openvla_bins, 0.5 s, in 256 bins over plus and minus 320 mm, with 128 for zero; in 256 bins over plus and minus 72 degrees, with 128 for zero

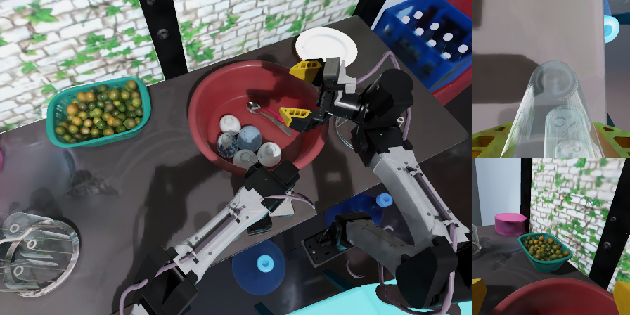R 115 -142 550, -96 -26 7, 27 -92 29, 93. L 48 164 720, -5 43 90, 22 88 -41, 52. Camera 808, 0 -41 -91

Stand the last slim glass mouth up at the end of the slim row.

128 128 128 128 128 128 254 127 127 128 128 128 128 125
